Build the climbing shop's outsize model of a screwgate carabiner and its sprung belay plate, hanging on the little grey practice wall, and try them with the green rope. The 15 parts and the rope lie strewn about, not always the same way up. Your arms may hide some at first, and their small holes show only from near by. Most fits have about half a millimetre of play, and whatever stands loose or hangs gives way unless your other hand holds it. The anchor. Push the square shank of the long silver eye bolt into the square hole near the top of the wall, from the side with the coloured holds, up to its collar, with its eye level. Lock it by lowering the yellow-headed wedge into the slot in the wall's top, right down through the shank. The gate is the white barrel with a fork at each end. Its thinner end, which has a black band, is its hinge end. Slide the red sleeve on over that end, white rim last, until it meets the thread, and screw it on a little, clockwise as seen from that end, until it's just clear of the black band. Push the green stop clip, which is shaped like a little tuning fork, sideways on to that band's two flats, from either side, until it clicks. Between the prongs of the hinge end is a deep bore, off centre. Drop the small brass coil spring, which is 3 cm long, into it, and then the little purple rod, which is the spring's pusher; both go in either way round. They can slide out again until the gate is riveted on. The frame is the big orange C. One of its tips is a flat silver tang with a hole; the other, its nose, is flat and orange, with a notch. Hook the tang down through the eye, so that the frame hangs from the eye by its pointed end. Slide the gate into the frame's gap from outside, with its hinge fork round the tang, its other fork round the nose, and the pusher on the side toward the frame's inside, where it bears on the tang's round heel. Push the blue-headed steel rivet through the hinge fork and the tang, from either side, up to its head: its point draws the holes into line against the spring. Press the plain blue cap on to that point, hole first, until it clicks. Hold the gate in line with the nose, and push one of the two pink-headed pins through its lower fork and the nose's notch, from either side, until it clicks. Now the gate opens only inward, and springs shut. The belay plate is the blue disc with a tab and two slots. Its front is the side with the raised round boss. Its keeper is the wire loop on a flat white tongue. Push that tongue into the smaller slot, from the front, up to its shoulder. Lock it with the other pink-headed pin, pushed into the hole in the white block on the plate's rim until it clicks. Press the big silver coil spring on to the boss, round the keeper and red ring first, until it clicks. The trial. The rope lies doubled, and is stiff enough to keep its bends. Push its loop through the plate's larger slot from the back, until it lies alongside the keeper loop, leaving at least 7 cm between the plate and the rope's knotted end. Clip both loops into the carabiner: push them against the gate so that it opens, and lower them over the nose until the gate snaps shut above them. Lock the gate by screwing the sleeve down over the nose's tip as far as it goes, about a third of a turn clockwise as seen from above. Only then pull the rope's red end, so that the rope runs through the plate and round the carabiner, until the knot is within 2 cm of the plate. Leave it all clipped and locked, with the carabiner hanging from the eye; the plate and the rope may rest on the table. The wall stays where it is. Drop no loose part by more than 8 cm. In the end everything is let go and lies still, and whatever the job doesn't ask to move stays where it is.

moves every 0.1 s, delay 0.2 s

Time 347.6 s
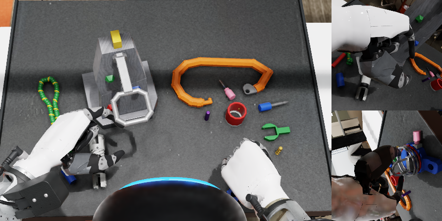C565 R548697310531587538425498566048e586638253 L489679320590540514504525403037e449662244

R492468499501502502500
R496473516500507505496
R499481531498511509500
R503490532497511508500
